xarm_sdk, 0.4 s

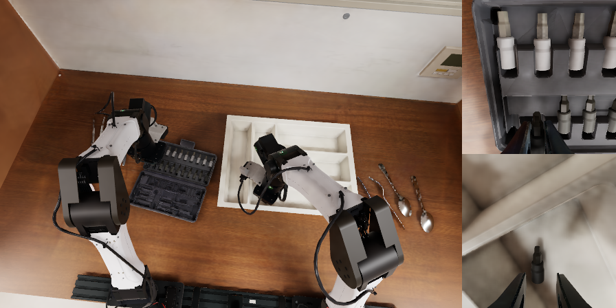R 306 -58 44, -5 10 -99, 88 -47 -9, 23. L 387 311 41, 1 0 -100, -16 -99 0, 11. Camera 58 35 845, 43 3 -90, 10 -99 2
right.set_servo_cartesian([306.4, -58.4, 44.1, -174.7, -3.5, 61.4])
right.set_gripper_position(208)
left.set_servo_cartesian([387.0, 310.9, 40.7, 179.9, -0.4, -9.2])
left.set_gripper_position(99)

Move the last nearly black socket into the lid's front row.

right.set_servo_cartesian([301.6, -58.8, 20.6, -172.7, -0.4, 61.4])
right.set_gripper_position(202)
left.set_servo_cartesian([385.4, 311.1, 33.6, 179.9, 0.2, -9.7])
left.set_gripper_position(43)
